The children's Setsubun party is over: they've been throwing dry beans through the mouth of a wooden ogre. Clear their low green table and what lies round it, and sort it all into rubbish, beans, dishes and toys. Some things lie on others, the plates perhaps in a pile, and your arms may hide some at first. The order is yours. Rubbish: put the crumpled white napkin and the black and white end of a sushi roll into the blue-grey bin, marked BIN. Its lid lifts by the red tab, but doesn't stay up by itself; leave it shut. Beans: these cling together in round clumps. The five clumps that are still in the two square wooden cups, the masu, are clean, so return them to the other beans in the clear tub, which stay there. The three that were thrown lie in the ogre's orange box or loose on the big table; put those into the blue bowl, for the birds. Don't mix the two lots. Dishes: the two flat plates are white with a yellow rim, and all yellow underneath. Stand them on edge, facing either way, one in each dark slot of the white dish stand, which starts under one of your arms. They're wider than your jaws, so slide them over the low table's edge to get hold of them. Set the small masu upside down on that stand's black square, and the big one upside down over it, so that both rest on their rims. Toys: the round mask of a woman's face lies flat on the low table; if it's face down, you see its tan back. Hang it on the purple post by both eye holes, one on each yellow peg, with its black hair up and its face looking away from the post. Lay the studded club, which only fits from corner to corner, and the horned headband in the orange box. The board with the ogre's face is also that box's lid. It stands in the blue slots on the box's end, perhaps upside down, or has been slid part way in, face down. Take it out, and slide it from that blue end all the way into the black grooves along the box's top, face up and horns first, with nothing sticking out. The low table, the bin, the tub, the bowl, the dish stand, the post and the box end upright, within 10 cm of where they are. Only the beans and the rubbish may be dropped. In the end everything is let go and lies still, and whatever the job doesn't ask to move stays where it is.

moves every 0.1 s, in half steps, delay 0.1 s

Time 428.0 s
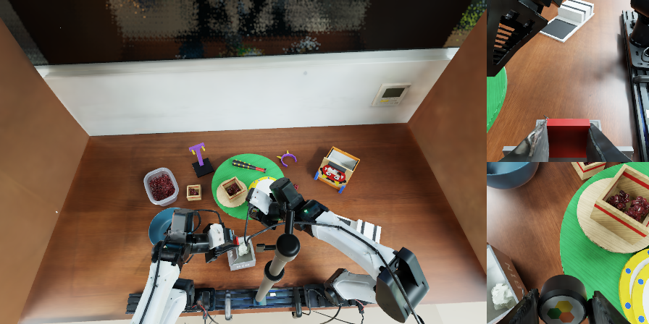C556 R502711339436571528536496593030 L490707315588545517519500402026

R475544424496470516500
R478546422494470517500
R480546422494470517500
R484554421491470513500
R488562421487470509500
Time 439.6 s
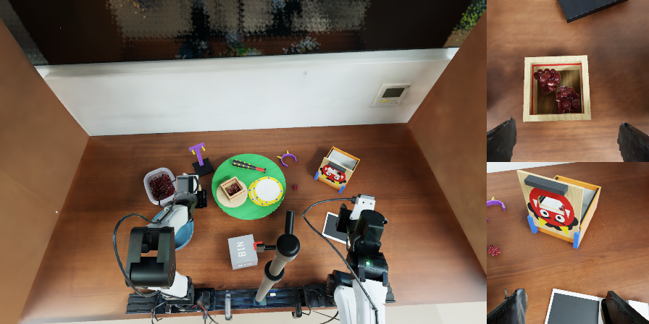C556 R583702341519552583598498478047 L445738371496580560600501505071

L492498503
L494498503
L496498502
hold
hold
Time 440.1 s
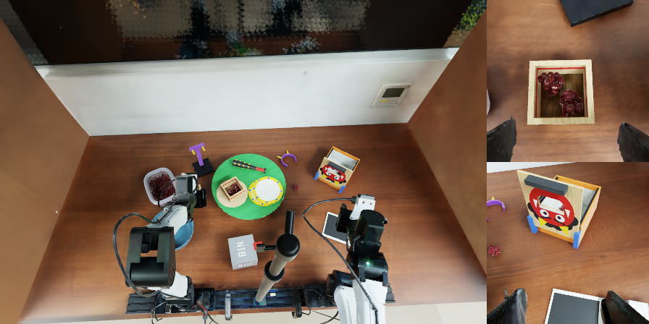C556 R583702341519552583598498478047 L444738372496579561600501506071

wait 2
L497520512498498500500
L495538527496498500500
L493544531
L491526537502498500500
L494512539
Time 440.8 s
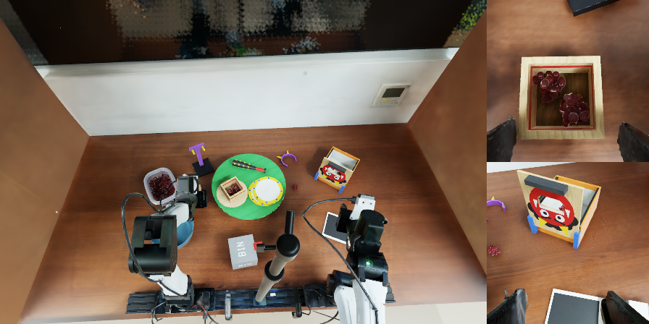C556 R583702341519552583598498478047 L443745374495580559600501507071

L495516535
L497516528
L496516522502500500500
L498508516
L499504510
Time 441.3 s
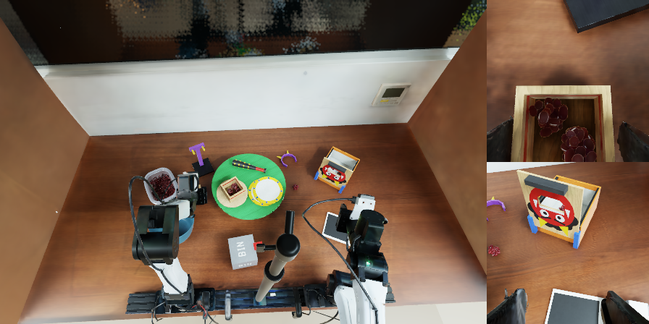C556 R583702341519552583598498478047 L442748379495579561600501508071

L501500508
L501498508
L501498508
L501498508
L501498508
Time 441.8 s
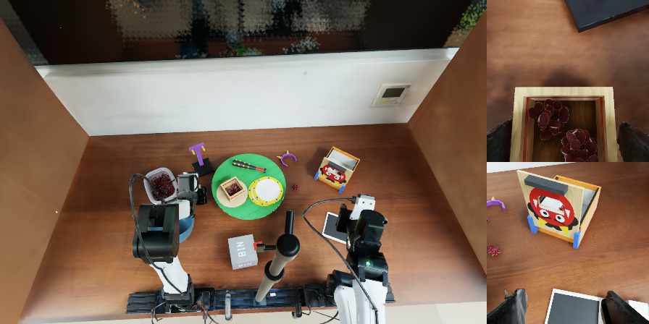C556 R583702341519552583598498478047 L442749380495579561600501508071

L501496506
L501494506
L501494506
L500494504
L500496504
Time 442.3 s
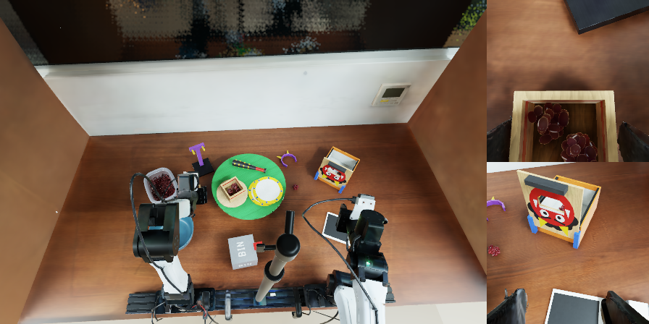C556 R583702341519552583598498478047 L442749380495579561600501508071

hold
hold
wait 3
L500498500500500500460
L500500500500500500460
L500498500500500500460
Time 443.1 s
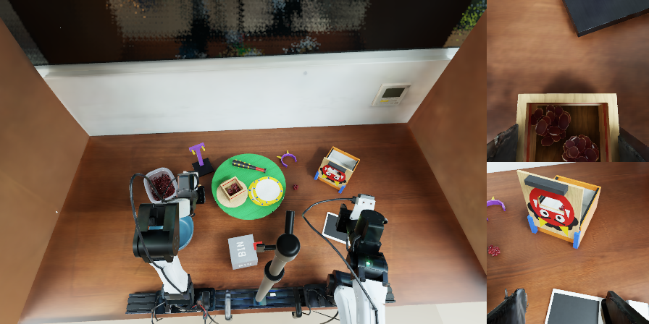C556 R583702341519552583598498478047 L442749381495579561600500508055

L500498500500500500460
L500498500500500500460
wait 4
L499454510506498499490
L498410520510498497490
L498372526510488483490
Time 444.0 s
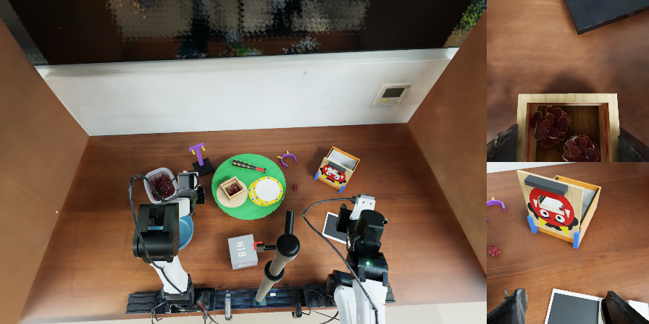C556 R583702341519552583598498479047 L442748380495581559600501508055

L496344541513478469490
L491364533505464451490
L488394523498456438490
L481424512496448432490
L475436510495446428490
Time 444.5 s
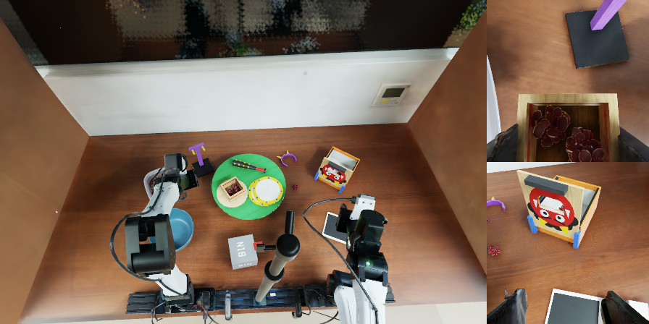C556 R583702341519552583598498479047 L439726383503584555594479527055

L469448513493444428490
L463458516493442428490
L460472520491440431490
L455482516489440429490
L460484518491444429490
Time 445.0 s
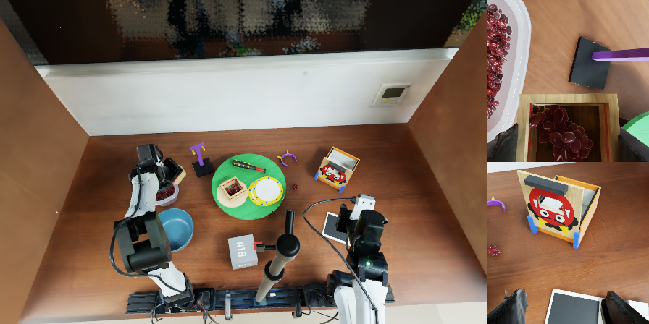C556 R583702341519552583598498479047 L428717385517582554561448560055

L466484519493446426490
L487496509493454422490
L500508502492460418490
L506504501498468416490
L506498503502472415490
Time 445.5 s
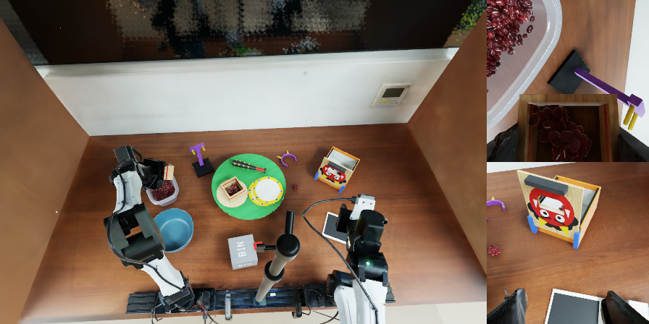C556 R583702341519552583598498479047 L420715386533574559511435575055

L508496499504478411490
L510500497501482407490
L510498495503486407490
L507494493503490405490
L509490491501496405490
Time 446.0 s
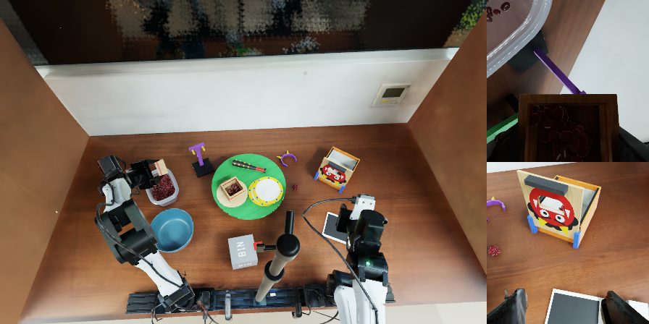C556 R583702341519552583598498479047 L415712389551547572467434567055

L509488489499500406490
L515492485496506418490
L518496478491510427490
L522494480489512447490
L522492480488512461490
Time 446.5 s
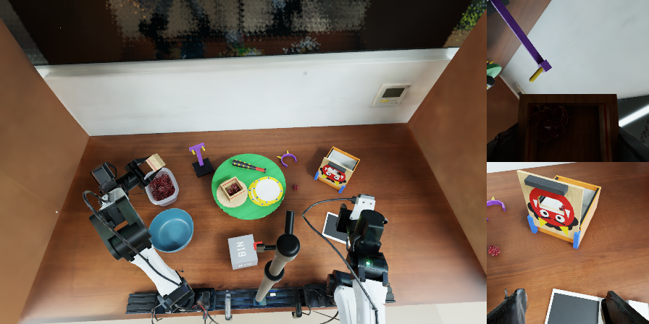C556 R583702341519552583598498479047 L412706391563517576442445560055

L519498484490508475490
L515506487492506483490
L513510487495504486490
L511512489495504490490
L513516487493504491490
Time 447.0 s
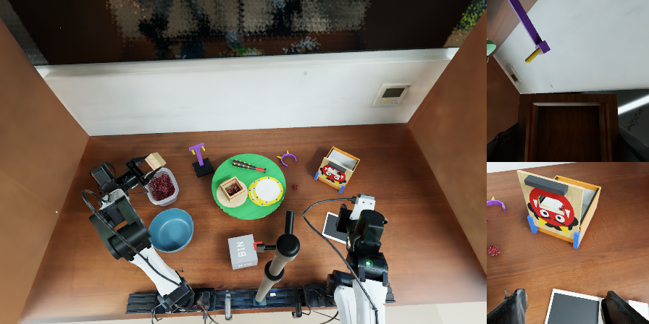C556 R583702341519552583598498479047 L413703391566511574438452562055

L511516487493504493490
L509514491497502494490
L505510493
L504504498
L502502498
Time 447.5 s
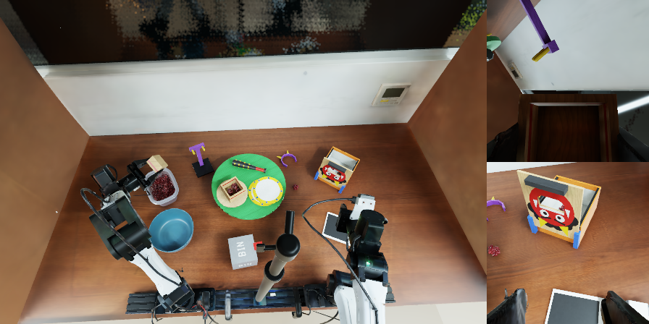C556 R583702341519552583598498479047 L415705389567511573437456564055

hold
hold
hold
hold
hold
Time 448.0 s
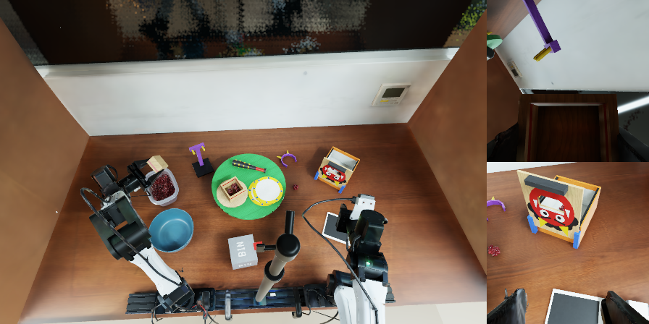C556 R583702341519552583598498479047 L415706389568511573437457565055

R471496515497486506531 L534490497503506506490
R443492530493472513531 L568482494503512510490
R400492548490452523515 L611470487508520517490
R369496557489438531500 L644452488519526530490
R349494559492432539500 L655446483528530538490
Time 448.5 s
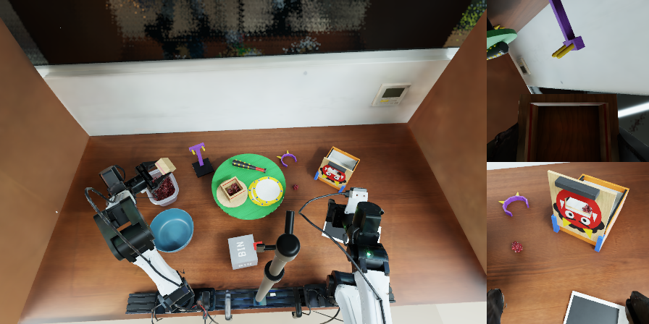C556 R574700346503556583600503494078 L426706387572513568442459570055

R341490557494430545500 L651454482532530541490
R336484554496432547500 L645452484540532542490
R332482548497432549500 L642446488548534544490
R331482542497432551500 L635448487550534541490
R333480536499432550500 L631452487550534537490
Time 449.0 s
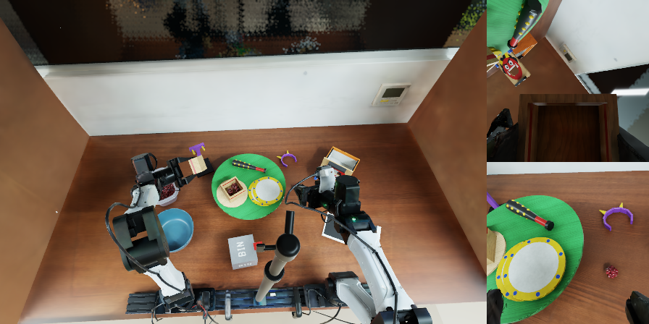C556 R544699362454551573589526538078 L458698383585518550471437572055

R332482530497430551500 L612458491543530534490
R334486524495428549500 L594462497539526528490
R341490519490432547500 L566464500537520525490
R349492514488436543500 L552470499530516523490
R370494506483444536500 L530474503526508518490
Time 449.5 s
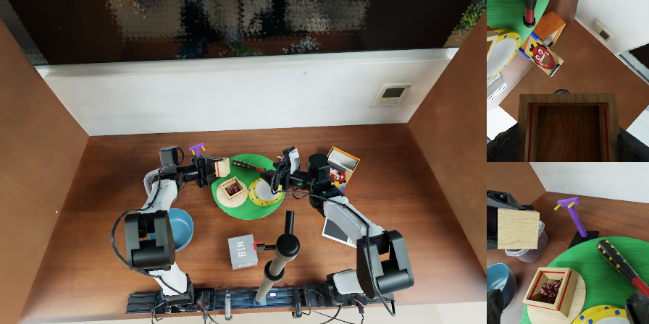C556 R512694375415526547553543573078 L478697378591524534495425566055

R390498501483452528500 L517470508525504514490
R417494492482464522500 L507470509521500508490
R436490486484472518500 L507468509517500506490
R462496484485480509500 L507468507515502507490
R479502488486488505500 L507470505513502507490
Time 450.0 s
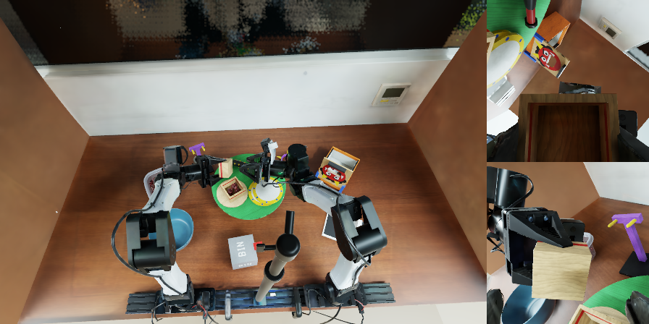C556 R494691377403512523526552581078 L480697378590526533500422562055

R487508489488492503500 L507470505515502505490
R489512491490494501500 L504476504510500503490
R489512493490496501500 L502486502506500501490
R489512493492496501500 L500492502
R491510495494496501500
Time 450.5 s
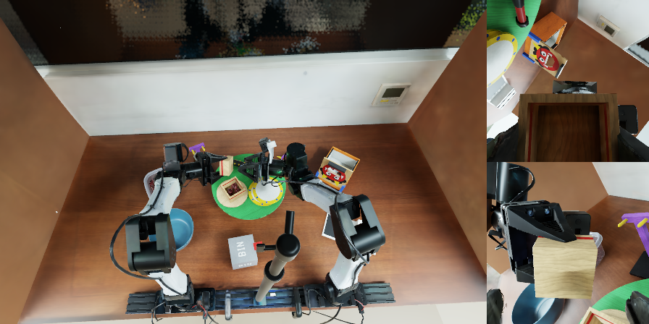C556 R493691376403511520523555580078 L481694379590527534502419558055

R494506497
hold
hold
hold
hold
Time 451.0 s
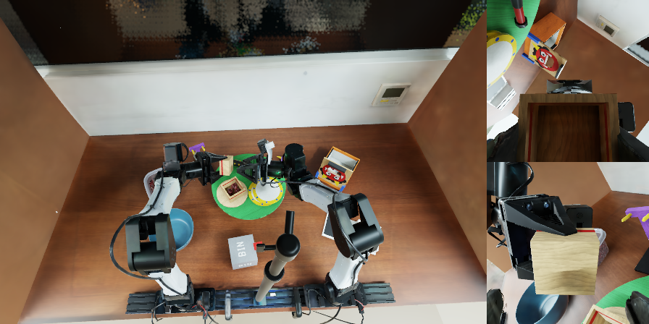C556 R492692376402511518521557579078 L481694379590527534502418558055

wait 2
R478504504
R454508506498498500500
R447510511
R455510514
R467504517498508500500
R473500517500510500500
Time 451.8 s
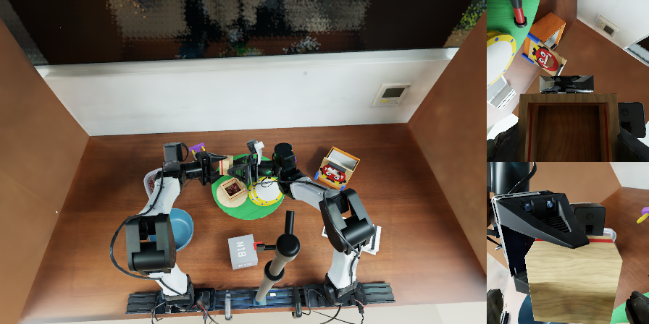C556 R483693376401510514517557580078 L481694379590527535502418558055

R485500515500510498500
R495502515498510498500
R501504514498508498500
R503506512498508498500
R503506510498506498500
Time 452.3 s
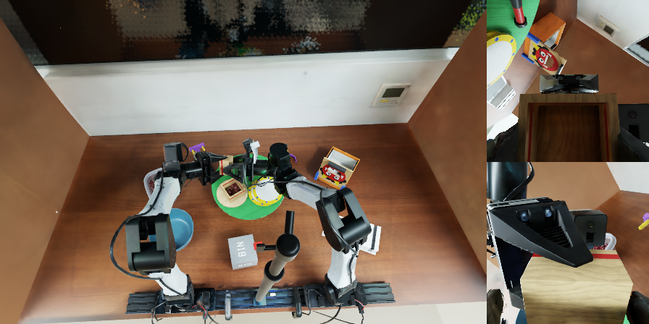C556 R480692376402510515518557580078 L481694379590527535502418558055

R503506508498506498500
R503504506
R502504504
hold
hold
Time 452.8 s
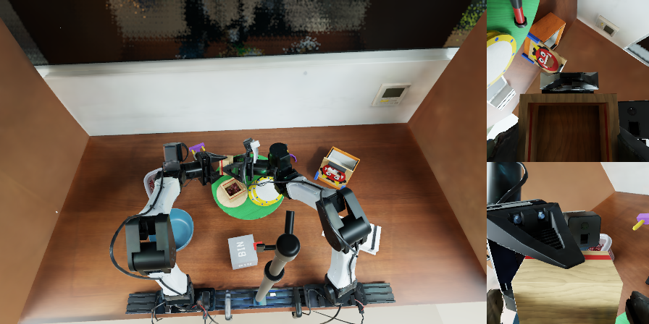C556 R480693378402511518521557579078 L481694379590527535502418558055

hold
R500502500500500500460
R500500500500500500460
R500500498500498500460
R500500498500498500460
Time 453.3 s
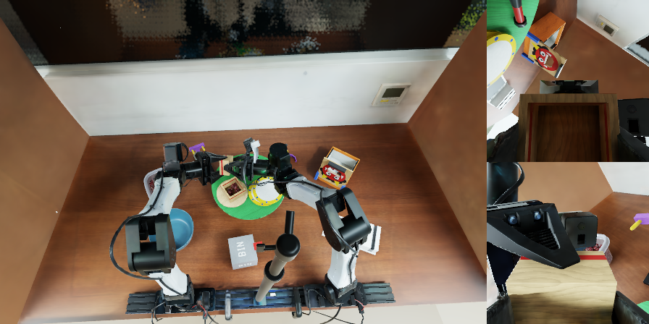C556 R480693378402511519522557579055 L481694379590526534502418558055

R500500498500498500460
R500500498500498500460
hold
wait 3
L500502500500500500521
L500502500500500500521
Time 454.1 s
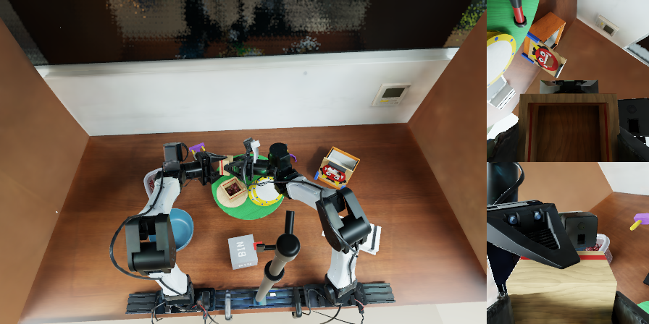C556 R480693378402511519522558579055 L481694379590526534502418558056

L500502500500500500518
hold
hold
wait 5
R529498493498506498490 L480488496502498502500
R559500486495508494490 L459474494504496502500
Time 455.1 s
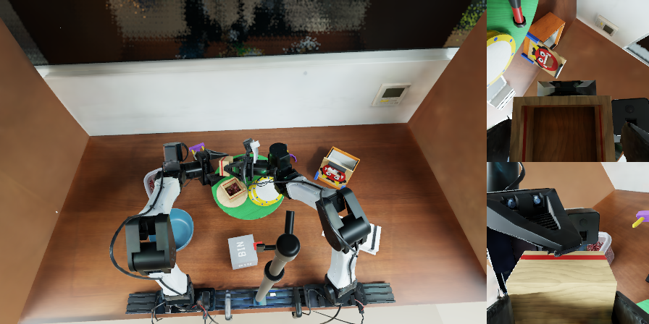C556 R480693378402511517521558579055 L481694379590527534502418558075

R601520464476518482490 L447466487509498505500
R636528449465526473490 L438460484515498509500
R649534442463534465490 L442462481524498518500
R650538448466540461490 L448464479531498527500
R649544460472546455490 L446472479534494543500
